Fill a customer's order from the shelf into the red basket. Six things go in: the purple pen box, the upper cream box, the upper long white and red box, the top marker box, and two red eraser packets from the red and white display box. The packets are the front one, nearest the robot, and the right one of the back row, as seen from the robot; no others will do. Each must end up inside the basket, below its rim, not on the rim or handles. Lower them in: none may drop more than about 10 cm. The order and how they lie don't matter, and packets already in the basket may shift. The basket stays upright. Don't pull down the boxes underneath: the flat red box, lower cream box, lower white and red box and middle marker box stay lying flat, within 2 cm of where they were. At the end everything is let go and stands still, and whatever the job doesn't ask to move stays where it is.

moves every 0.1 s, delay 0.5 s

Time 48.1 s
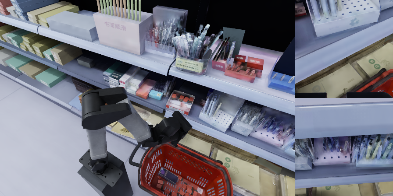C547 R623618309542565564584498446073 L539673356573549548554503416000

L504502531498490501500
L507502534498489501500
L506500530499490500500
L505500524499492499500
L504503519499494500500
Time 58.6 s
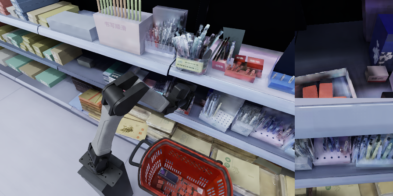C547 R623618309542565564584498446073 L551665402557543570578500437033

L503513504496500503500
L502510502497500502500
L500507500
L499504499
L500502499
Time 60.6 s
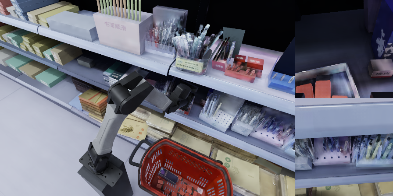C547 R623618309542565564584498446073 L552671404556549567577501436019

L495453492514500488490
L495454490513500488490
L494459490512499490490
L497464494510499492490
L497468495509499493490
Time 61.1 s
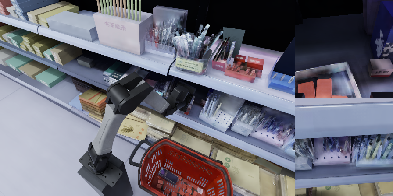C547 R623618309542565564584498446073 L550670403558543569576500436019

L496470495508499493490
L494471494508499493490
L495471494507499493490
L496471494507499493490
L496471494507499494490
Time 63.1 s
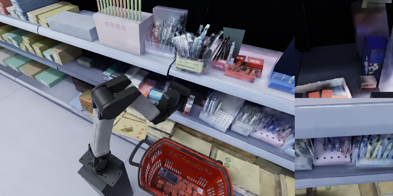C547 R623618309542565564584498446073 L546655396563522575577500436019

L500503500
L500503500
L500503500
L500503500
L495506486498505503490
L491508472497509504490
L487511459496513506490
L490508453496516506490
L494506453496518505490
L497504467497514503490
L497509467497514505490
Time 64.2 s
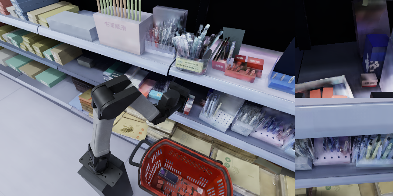C547 R623618309542565564584498446073 L544656394562524574576501436019

L496514463497515506490
L494516458496517507490
L495520456496518507490
L496521458496519507490
L497521461497518507490
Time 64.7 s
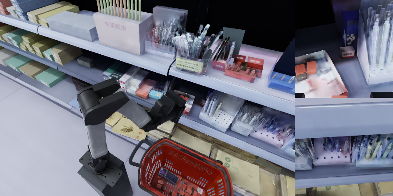C547 R623618309542565564584498446073 L539660379571532562565502424019

L499524461497519508490
L501526462497519508490
L501526466497518507490
L501534466497518509490
L500540467497518510490
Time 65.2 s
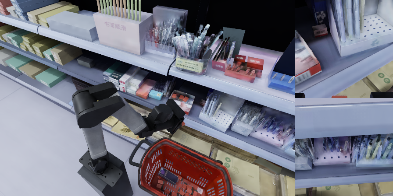C547 R623618309542565564584498446073 L537668365578542546549503413019

L502537469498518508490
L506535471498518507490
L510532474499518505490
L514530476500518504490
L518530477500517503490
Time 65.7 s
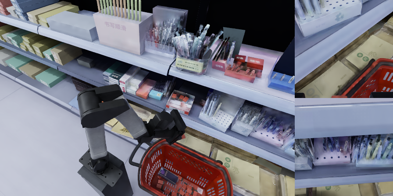C547 R623618309542565564584498446073 L537677352581552528530504405019

L520530479500517502490
L520532479500517502490
L516523484500513500490
L515524484500512501490
L516528484500512501490
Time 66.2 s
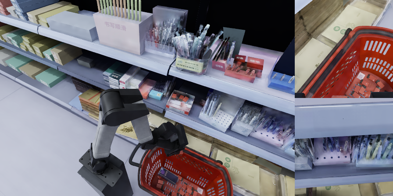C547 R623618309542565564584498446073 L536694342576565509509503400019

L518535483500513502490
L513529485500511502490
L511530486500510502490
L513532486500510502490
L515541485500510504490
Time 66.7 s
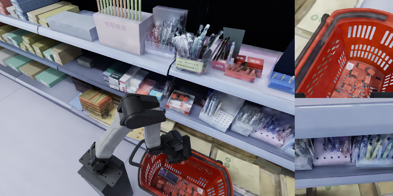C547 R623618309542565564584498446073 L539707335571570497493502400019

L509534487500509504490
L506535487500508504490
L506537488500508505490
L508545488500508506490
L504537488500507506490
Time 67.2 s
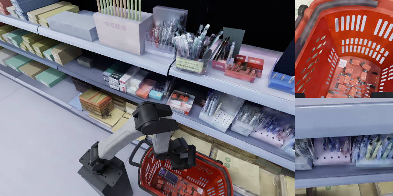C547 R623618309542565564584498446073 L544720330567574489481503402019

L502538489500506506490
L502540490500506506490
L506547490500506506490
L501539491500505506490
L499540491500505507490
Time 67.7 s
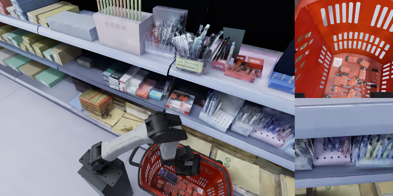C547 R623618309542565564584498446073 L549734327562577485472503404019

L500542491501505507490
L505548491501505507490
L499539492501504506490
L495540492501504508490
L496543493502504508490
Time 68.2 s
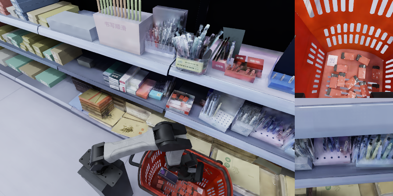C547 R623618309542565564584498446073 L553748324557580482466503406019

L500546494502505507490
L496541494502504507490
L491536494502503508490
L491531495501503507490
L493527496501503506490
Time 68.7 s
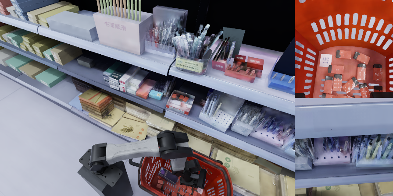C547 R623618309542565564584498446073 L557762322552583480461502408019

L492524497501502505490
L491521497501502505490
L491520497501502505490
L491519497501502505490
L491519497501501504490
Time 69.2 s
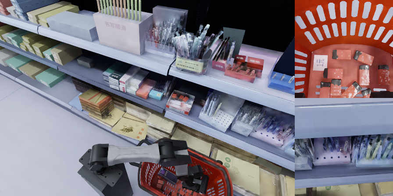C547 R623618309542565564584498446073 L561774320547586479457502410018

L491519497501501504490
L490517497501501504490
L489514498501501503490
L489511498500501503490
L491510499
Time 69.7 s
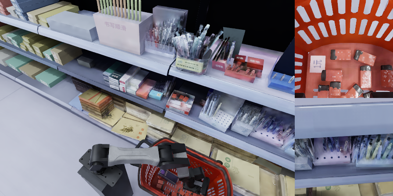C547 R623618309542565564584498446073 L562778320545587479455501411018

L491509499
L492509499
L492508499
L494506499
L498502499
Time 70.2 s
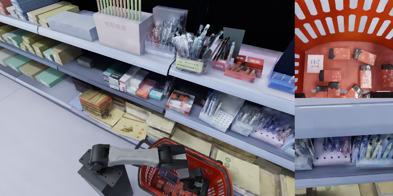C547 R623618309542565564584498446073 L562780319543588479454501411018

L502499500
L505497500
L504497500
L503498500
L503498500
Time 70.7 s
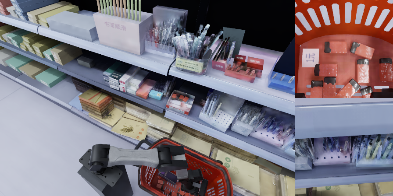C547 R623618309542565564584498446073 L559783319541589479454500411018

L502498500
L502498500
L502498500
L502498500
L502498499500500499515
L502499500500500499515
L502499500500500499513
L502499499
L501499500
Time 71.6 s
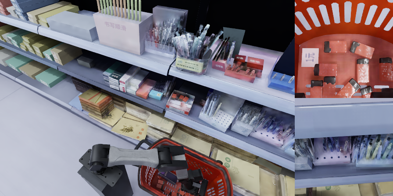C547 R623618309542565564584498446073 L559783319541589479454500411018

hold
hold
hold
hold
hold
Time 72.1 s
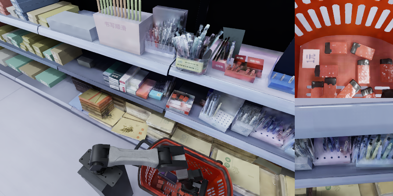C547 R623618309542565564584498446073 L559783319542588479454500411033

hold
L498486501499499499500
L495472503499499497500
L495450505497498494500
L507432506497497489500
L517420508496497484540
L523417510496496481540
L518419511496496481528
L509424511496495484507
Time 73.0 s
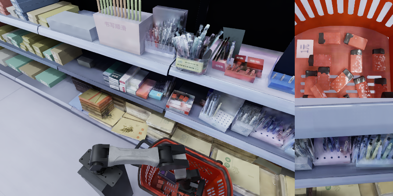C547 R623618309542565564584498446073 L552780318538590478454498411033

L499429513496494486500
L494431514496493487500
L490433518496491487500
L488433522496490486500
L485436526497488486500
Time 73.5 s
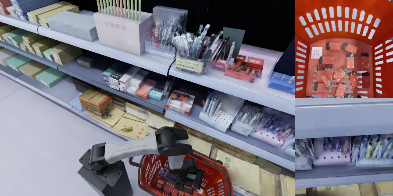C547 R623618309542565564584498446073 L549752320549584476456500410075

L483438529498487486500
L478443531498486487500
L475445533498485488500
L471450536499484488500
L469453538499484489500
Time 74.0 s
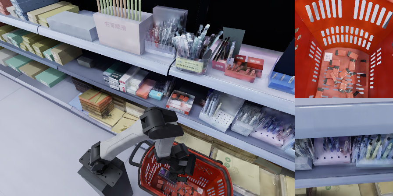C547 R623618309542565564584498446073 L540725326561576479465501406074

L466457538500484489500
L464459539499484490500
L461461538500484491500
L460463537500485492500
L462472529499488495500
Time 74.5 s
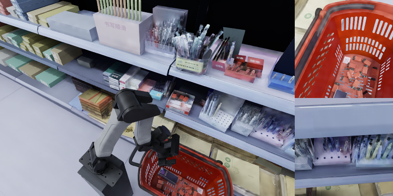C547 R623618309542565564584498446073 L526704339574567492485504401074

L464481521497491498500
L466488514495493500500
L474498503494496501500
L475498504494496501500
L473497508495495501500
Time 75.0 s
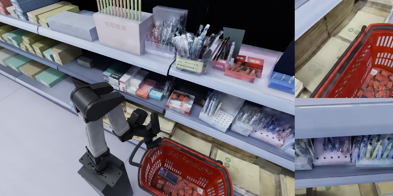C547 R623618309542565564584498446073 L511684358583553516514509401074

L469491515496492499500
L477492513498494499500
L480490514498495499500
L479488518499494499500
L474483525500492498500
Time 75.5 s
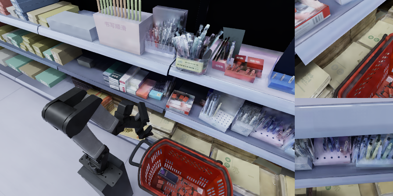C547 R623618309542565564584498446073 L500676367583549527526509404074

L481486520501494498500
L482488519501495498500
L479489520500494498500
L474485527501492498500
L480486523502494499500
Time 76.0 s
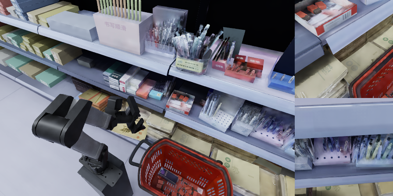C547 R623618309542565564584498446073 L489672375580547538539509408074

L482487523502494499500
L479490523501493498500
L474489529502491498500
L479491524501493499500
L481489526503493499500
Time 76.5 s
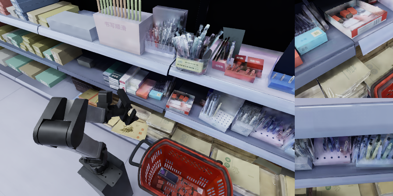C547 R623618309542565564584498446073 L479666385575542550550512414074

L479488529505492499500
L472486536506490499500
L478488530505492499500
L478486532506492499500
L476486534507491499500
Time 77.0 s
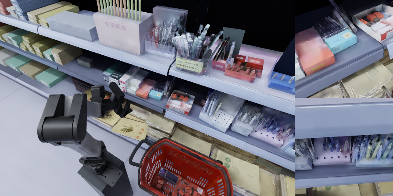C547 R623618309542565564584498446073 L470662394570540559559515421074

L470487540507488499500
L476488533506490499500
L476487534507489500500
L474487535508489500500
L470489538507487501500
